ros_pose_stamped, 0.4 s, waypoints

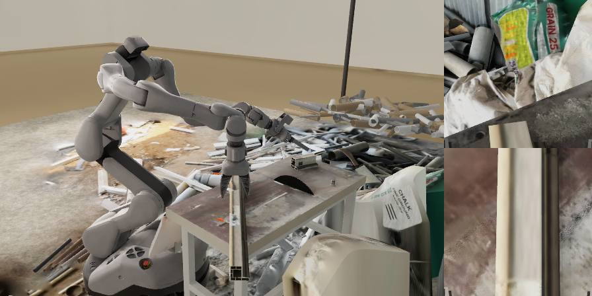R 584 -247 115, -7 20 -98, 95 33 0, 90. L 745 414 119, 67 49 -56, 59 -81 -1, 91. Camera 1022 -1606 833, -32 88 -34, 94 34 0
right_pose: {position: {x: 0.5837, y: -0.2470, z: 0.1146}, orientation: {x: -0.577, y: -0.810, z: -0.060, w: 0.084}}
right_gripper: {position: 0.0900}
left_pose: {position: {x: 0.7449, y: 0.4138, z: 0.1188}, orientation: {x: -0.841, y: -0.271, z: -0.444, w: 0.147}}
left_gripper: {position: 0.0907}

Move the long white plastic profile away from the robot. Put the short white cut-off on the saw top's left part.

right_pose: {position: {x: 0.5838, y: -0.2477, z: 0.1175}, orientation: {x: -0.579, y: -0.809, z: -0.060, w: 0.084}}
right_gripper: {position: 0.0914}
left_pose: {position: {x: 0.7426, y: 0.4110, z: 0.1163}, orientation: {x: -0.843, y: -0.273, z: -0.441, w: 0.143}}
left_gripper: {position: 0.0920}
